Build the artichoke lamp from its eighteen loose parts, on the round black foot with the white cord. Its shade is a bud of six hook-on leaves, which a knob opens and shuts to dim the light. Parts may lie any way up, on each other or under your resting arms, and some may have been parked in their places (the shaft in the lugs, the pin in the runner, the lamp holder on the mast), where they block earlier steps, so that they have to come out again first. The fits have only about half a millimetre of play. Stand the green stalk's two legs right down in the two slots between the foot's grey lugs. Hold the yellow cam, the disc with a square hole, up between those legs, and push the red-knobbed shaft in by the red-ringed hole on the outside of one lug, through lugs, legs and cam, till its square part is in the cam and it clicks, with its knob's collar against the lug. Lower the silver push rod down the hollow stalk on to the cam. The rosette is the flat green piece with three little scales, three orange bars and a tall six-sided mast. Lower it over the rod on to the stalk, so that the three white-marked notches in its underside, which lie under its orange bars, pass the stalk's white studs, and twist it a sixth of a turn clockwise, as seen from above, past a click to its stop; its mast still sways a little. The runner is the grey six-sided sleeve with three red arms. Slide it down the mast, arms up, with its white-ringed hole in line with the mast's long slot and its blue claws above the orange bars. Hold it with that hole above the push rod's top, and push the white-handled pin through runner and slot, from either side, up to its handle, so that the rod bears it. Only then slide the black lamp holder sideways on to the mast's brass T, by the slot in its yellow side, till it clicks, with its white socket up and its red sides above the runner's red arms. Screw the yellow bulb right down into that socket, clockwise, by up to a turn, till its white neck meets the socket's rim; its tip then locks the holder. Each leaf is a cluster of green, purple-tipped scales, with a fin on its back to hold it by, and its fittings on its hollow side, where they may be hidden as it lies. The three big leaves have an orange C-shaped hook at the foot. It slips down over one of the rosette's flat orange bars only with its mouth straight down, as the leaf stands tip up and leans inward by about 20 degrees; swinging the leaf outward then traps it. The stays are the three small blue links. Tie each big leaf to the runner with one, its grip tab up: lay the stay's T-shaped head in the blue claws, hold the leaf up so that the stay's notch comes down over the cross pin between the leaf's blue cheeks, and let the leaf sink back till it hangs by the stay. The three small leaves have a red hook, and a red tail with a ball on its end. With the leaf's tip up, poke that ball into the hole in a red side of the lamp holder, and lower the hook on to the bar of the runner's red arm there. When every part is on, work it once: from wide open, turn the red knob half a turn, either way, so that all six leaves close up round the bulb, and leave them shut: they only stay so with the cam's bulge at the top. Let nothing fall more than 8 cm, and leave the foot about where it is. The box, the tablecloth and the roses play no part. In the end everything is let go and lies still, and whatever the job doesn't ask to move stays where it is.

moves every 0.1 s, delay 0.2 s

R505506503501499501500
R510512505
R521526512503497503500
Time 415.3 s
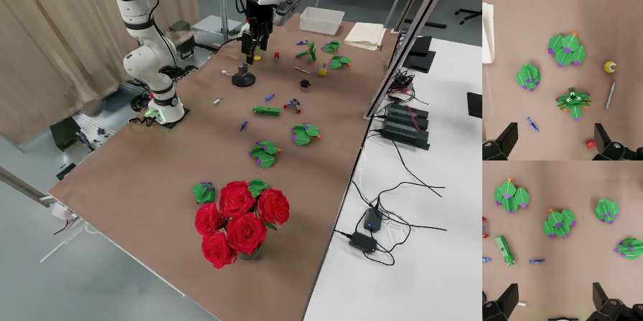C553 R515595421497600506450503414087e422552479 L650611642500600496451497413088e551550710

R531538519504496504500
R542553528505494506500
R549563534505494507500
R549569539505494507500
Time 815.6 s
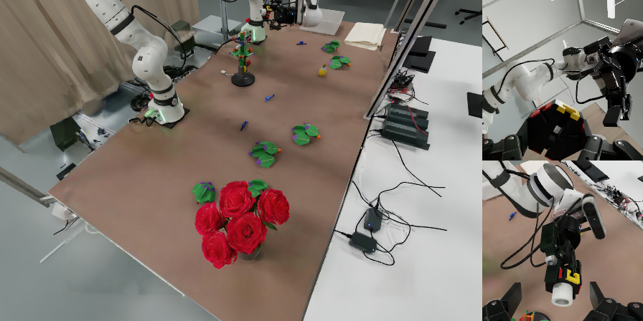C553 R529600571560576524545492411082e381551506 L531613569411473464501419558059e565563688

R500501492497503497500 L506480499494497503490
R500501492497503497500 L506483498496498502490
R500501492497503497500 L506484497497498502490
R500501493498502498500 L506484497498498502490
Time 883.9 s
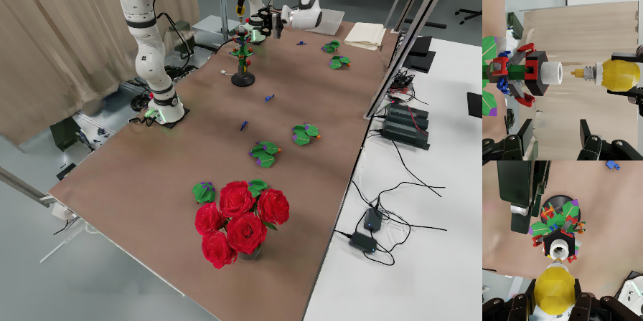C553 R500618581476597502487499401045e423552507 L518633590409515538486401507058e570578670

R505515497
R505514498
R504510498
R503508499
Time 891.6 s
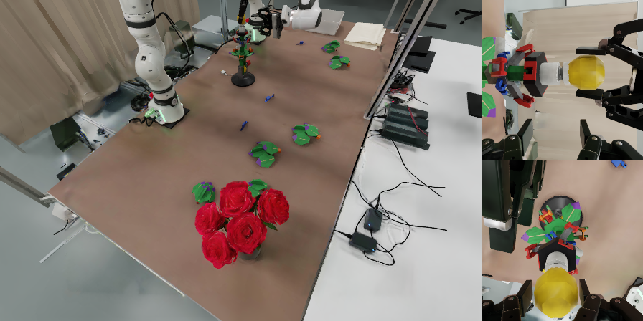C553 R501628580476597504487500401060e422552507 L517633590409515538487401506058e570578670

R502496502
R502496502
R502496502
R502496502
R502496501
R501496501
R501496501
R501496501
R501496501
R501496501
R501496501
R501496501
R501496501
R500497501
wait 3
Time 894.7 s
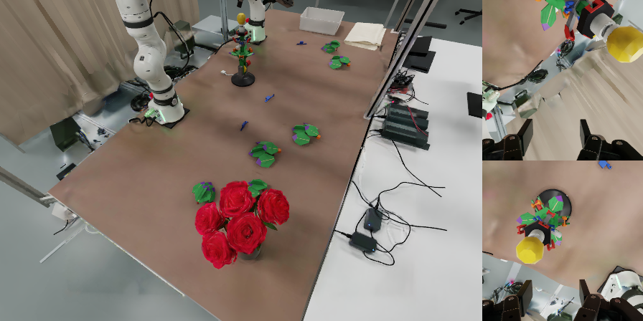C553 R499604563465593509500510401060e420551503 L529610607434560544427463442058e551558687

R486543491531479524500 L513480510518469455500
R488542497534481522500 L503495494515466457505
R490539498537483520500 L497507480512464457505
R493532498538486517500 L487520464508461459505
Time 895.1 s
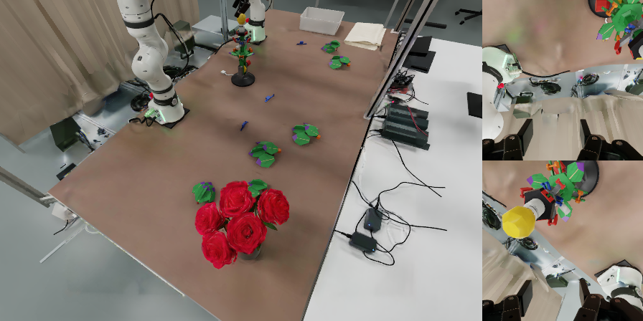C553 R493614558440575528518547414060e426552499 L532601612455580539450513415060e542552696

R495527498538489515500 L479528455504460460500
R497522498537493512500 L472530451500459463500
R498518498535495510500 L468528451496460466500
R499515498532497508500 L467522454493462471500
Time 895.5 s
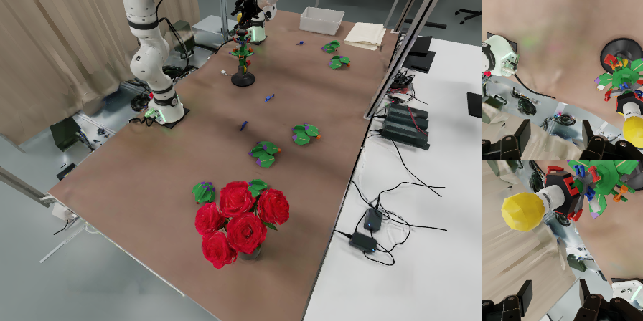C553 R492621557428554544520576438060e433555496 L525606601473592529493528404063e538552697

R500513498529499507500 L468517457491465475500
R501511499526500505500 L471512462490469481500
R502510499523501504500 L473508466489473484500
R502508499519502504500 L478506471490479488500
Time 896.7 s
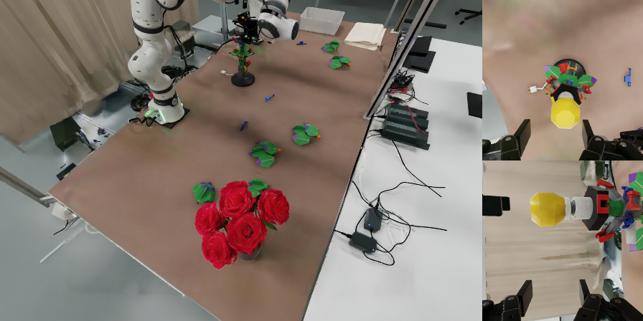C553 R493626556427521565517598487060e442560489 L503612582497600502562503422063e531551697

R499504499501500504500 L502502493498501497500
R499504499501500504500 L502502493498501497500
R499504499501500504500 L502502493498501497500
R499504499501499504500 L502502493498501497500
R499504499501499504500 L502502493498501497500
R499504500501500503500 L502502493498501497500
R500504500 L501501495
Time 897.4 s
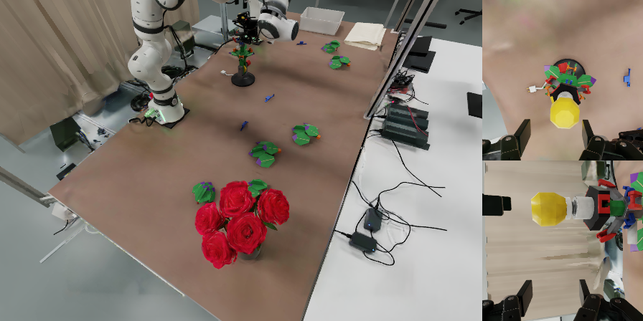C553 R493626556427520565516598488060e443560489 L504612581498600501562502422063e531551697

R500503500 L499501496
R500503500 L499501497
R500503500 L499501498
R500503500 L500501498
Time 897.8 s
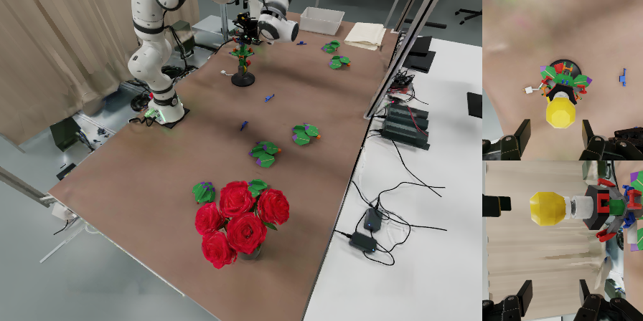C553 R493626556427520565516598488060e443560489 L504612580499600500562500421063e531551697

R500503500 L500501498
R500502500 L500501498
L500501498
L500501498
L499501498
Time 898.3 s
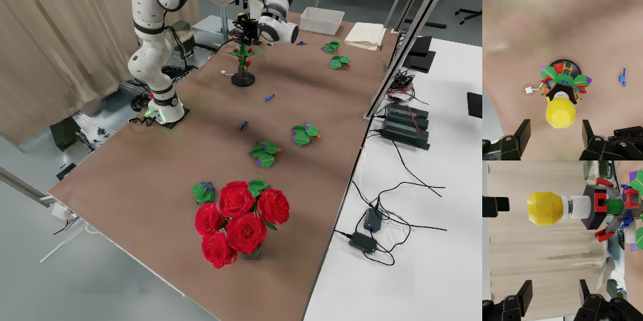C553 R493627556427518565514598488060e444561488 L504612580499600500562500421063e531551697

L499501498
L499501498
L499501498
L499501498
L499509497502502500500
L499517497504503501500
L499524496505505501500
L500525496505505502500
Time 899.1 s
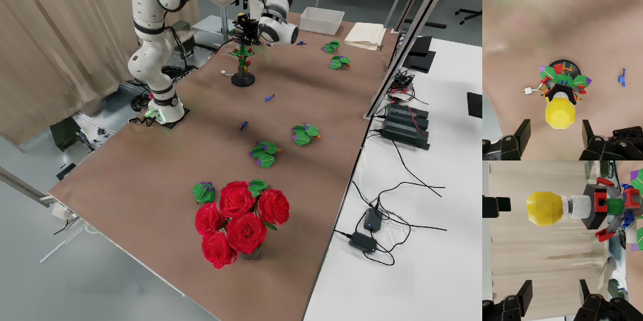C553 R493627556426518565514598489060e444561488 L504614580500600501561500421063e531552696

L500520496504506502500
L501516498503505501500
L501511500501504501500
L501508501500503500500
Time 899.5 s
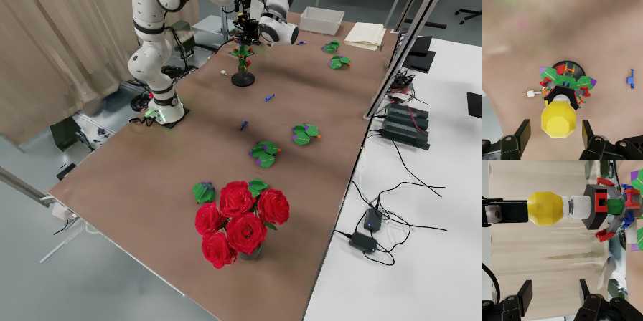C553 R493627556426518565514598489060e444561488 L503622579499600506560505420063e532553692

L502504502500503500500
L503505502500503500500
L503506502
L503507502
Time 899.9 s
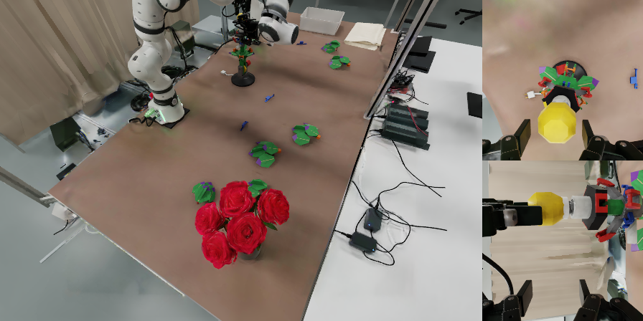C553 R493627556426518565514598489060e444561488 L503624579499600506559506420063e532554691

L503507502
L504504502
L504502502
L504500502
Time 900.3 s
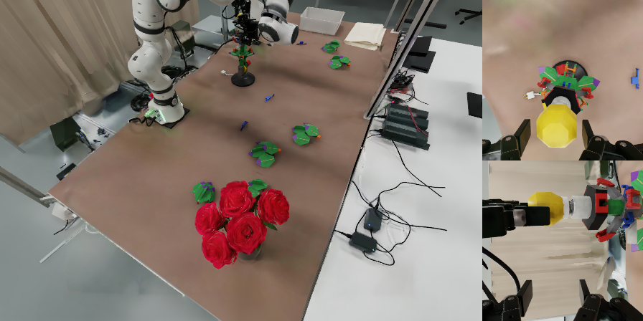C553 R493627556426518565514598489060e444561488 L503627579499600506559506420063e532554691

L504499502
L504498502
L504498501
L504498502
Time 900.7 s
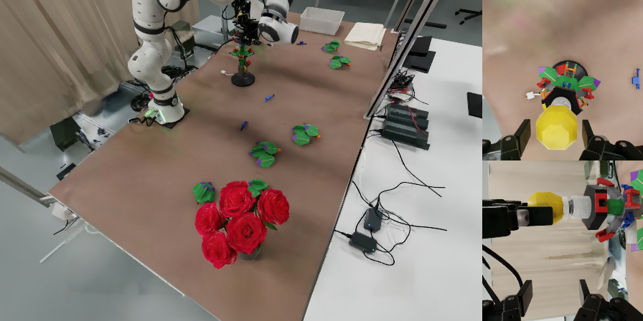C553 R493627556426518565514598488060e444561488 L503627579499600506559506419063e532554691

L503498502
L503498502
L503498502
L503498502
L502498502
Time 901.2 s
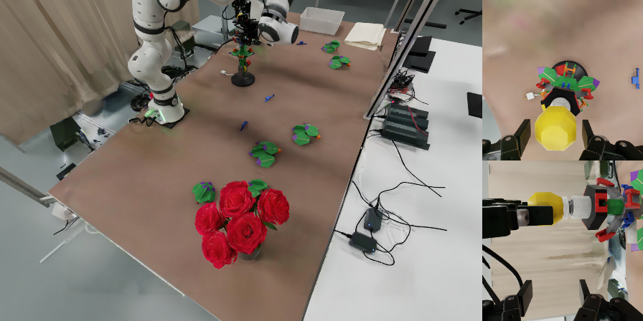C553 R493626556426518565514598488060e444561488 L503627579499600506558506419063e532554691

L501498502
L500498502
L499498503
L499499502
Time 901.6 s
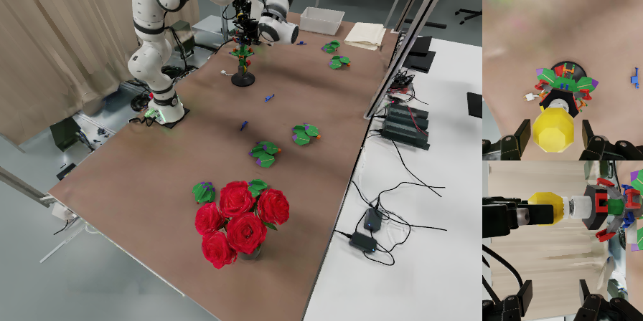C553 R493626556427518565514598488060e444561488 L504627579499600506557506418063e532553691

L500500502
hold
hold
L499500501500500501460
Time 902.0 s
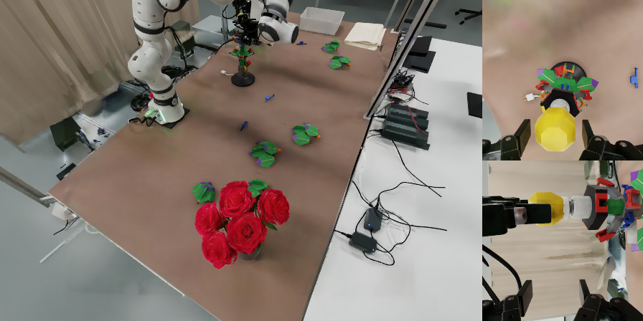C553 R493626556427518565514598488060e444561488 L504626579499600506557505418063e532553692

L499500500500500501460
L499500501500500501460
L499500501500500501460
L499500501500500501460
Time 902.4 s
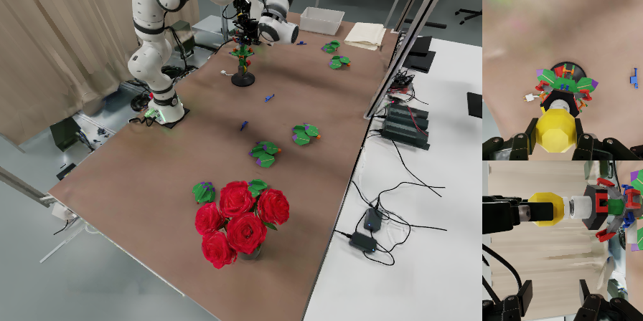C553 R493626556427518565514598488060e444561488 L504626579499600506557505418045e532553692

L499500501500499501460
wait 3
L498500501
L498500501
L498500501
hold
hold
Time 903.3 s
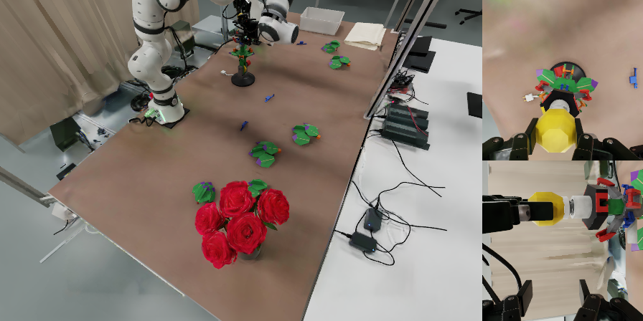C553 R493626556427518565514598488060e444561488 L504627579499600505557505418045e532553692

hold
hold
hold
hold
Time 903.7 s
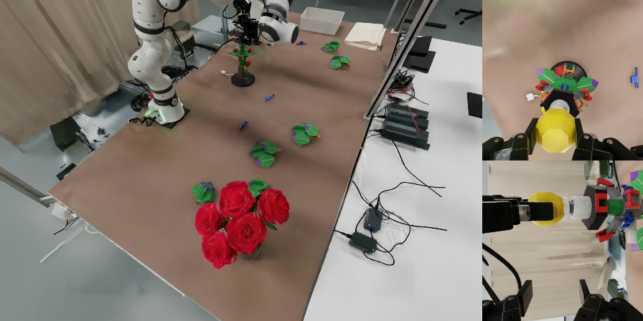C553 R493626556426518565514598488060e444561488 L504626579498600506557505418045e531553693

hold
L500500501497500499490
L501500501494500498490
L501500502494500498490
L502500503496500498490
L502500502
L502500500
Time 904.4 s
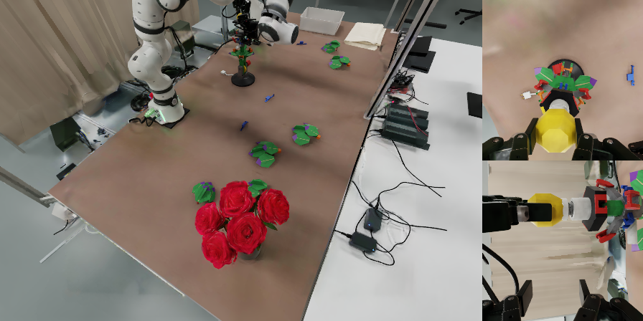C553 R493626556426518565514598488060e444561488 L503626580500600501557501418045e531552696

L502500499
L502500498
L502500499
hold
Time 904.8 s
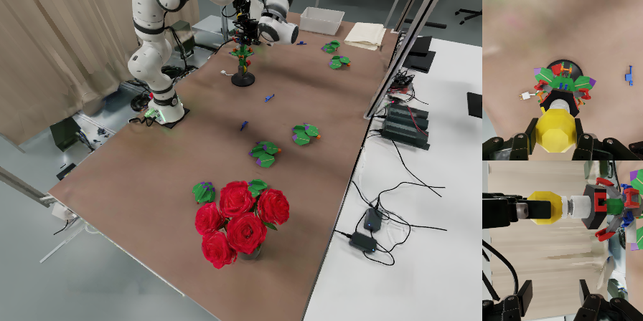C553 R493627556426518565514598488060e444561488 L504626580500600500556500417045e530551697

hold
L501500499500517500490
L501501499500533500490
L501501499500546500490
L501501499500552500490
L500501499501554500490
L500501499501555500490
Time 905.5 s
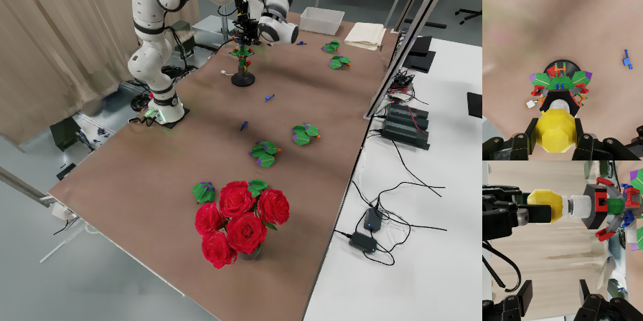C553 R493627556426518565514598488060e444561488 L504627580500600500523500403045e531551697

L500501499501555500490
L500501500501555500490
L500501500501555500490
L500501500501555500490
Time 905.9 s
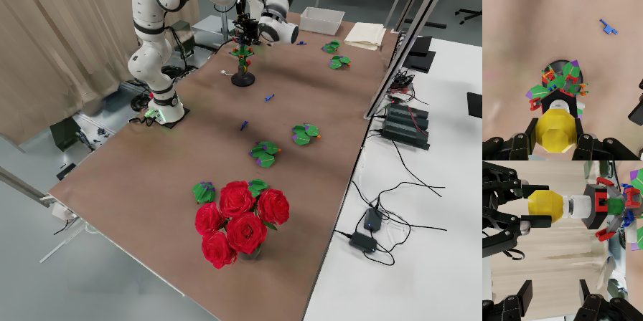C553 R493627556426518565514598488060e444561488 L504627580500600500467500406045e531551697

L499501500501555499490
L500502500501555499490
L500502501501556499490
L500501501501556499490
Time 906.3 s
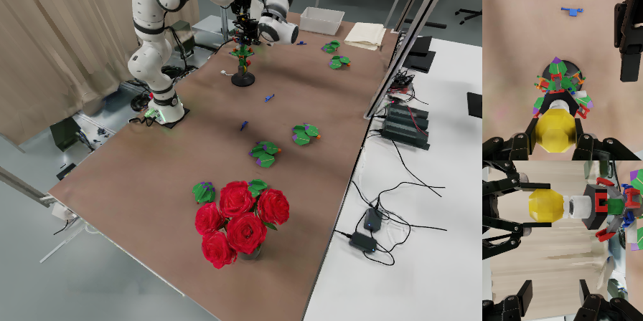C553 R493627556426518565514598488060e444561488 L503627579500600499417499444045e531551697

L500502501501556499490
L500502501501555499490
L500502501501555499490
L501502501501555498490
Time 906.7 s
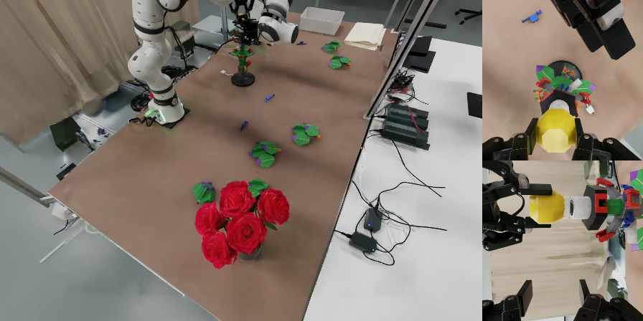C553 R493627556426518565514598488060e444561488 L503627579499600499400499497045e530551697

L501502501501556498490
L501502501501556498490
L501502501501556498490
L502502501501556498490
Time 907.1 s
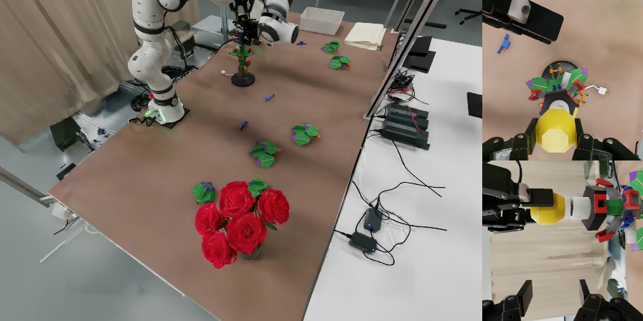C553 R493627556426518565514598488060e444561488 L503627580499600500414499552045e530551697

L502502501500556498490
L502502501500556498490
L503502500500555498490
L503502500500555498490
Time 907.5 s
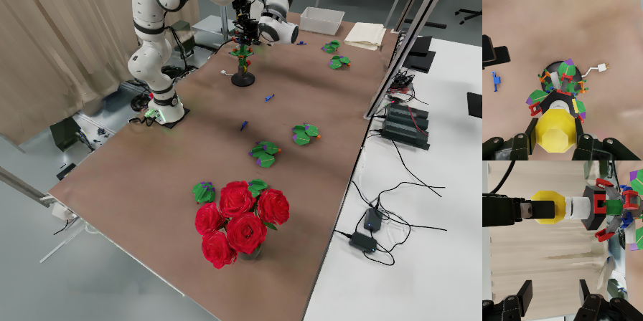C553 R493627556426518565514598488060e444561488 L503628580499600500450499586045e530551697

L503502499500556498490
L503502499499556498490
L503502499499556498490
L503502499499555498490
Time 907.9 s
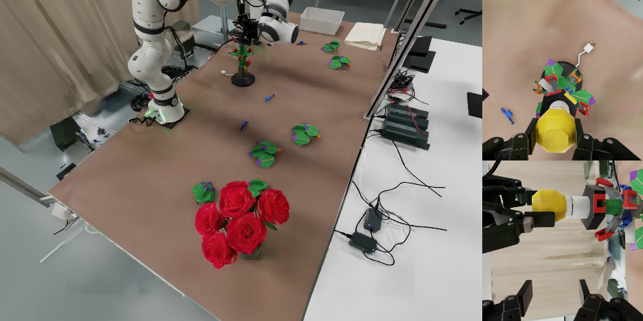C553 R493627556426518565514598488060e444561488 L503628580499600501504499600045e530551697

L503501499499555498490
L503501499500556498490
L503501499500556498490
L503501499500556498490
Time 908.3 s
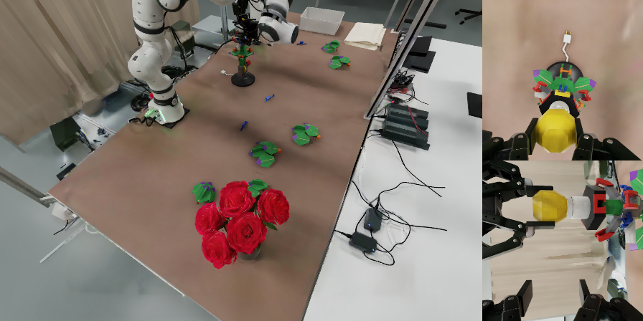C553 R493627556426518565514598488060e444561488 L503628580499600500557500582045e530551697

L503501498499539498490
L503501498499523498490
L503501498500511498490
L503501499500506498490
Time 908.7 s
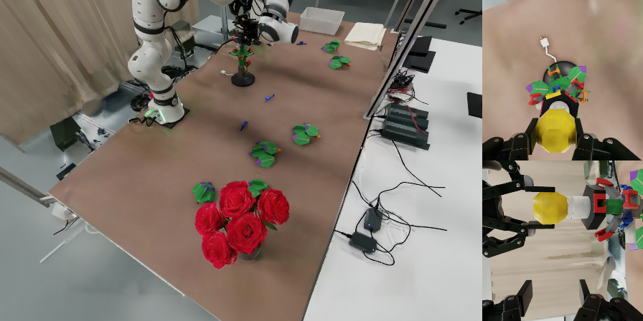C553 R493627556426518565514598488060e444561488 L503628580499600500586501550045e530551697

L503501499500504498490
L503501499500504498490
L503501499500504498490
L503501499500504498490
